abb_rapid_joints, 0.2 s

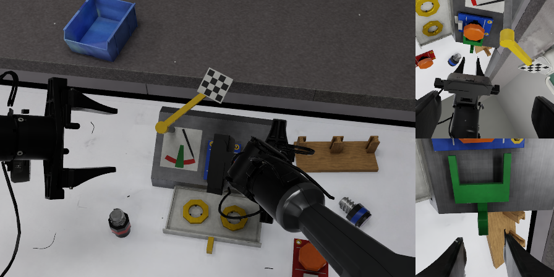R joints 38 116 -85 -40 49 -24, 432 -92 107, 56 -16 -81, 82 1 57, 31. L joints 4 87 -58 -67 55 -47, 356 161 235, 46 -72 -52, 83 13 55, 76. Camera 18 -46 758, 57 10 -81, 18 -98 0
T_ROB_R: MoveAbsJ [37.8,115.6,-85.5,-39.9,48.8,-23.9], vmax, fine, tool0;
T_ROB_R: g_MoveTo 30.8;
T_ROB_L: MoveAbsJ [3.6,86.9,-57.6,-66.9,55.1,-47.1], vmax, fine, tool0;
T_ROB_L: g_MoveTo 75.8;

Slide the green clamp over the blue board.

T_ROB_R: MoveAbsJ [37.9,115.8,-85.5,-40.2,48.8,-23.8], vmax, fine, tool0;
T_ROB_R: g_MoveTo 29.6;
T_ROB_L: g_MoveTo 77.3;
